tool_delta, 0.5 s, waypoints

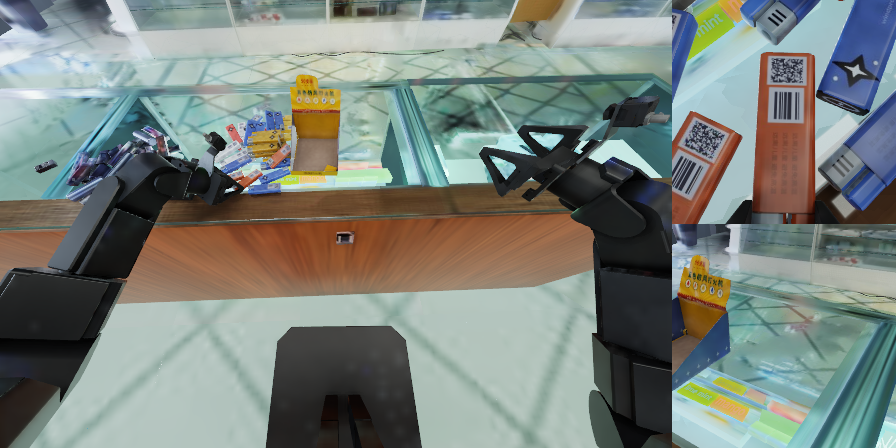R 286 241 293, -53 8 84, 85 0 53, 99. L -251 419 347, 38 78 49, 80 -1 -60, 24. Base. Camera 438, 0 87 50, 100 0 0

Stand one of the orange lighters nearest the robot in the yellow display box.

R500500500500500500499 L596541466507488561489 B500500500
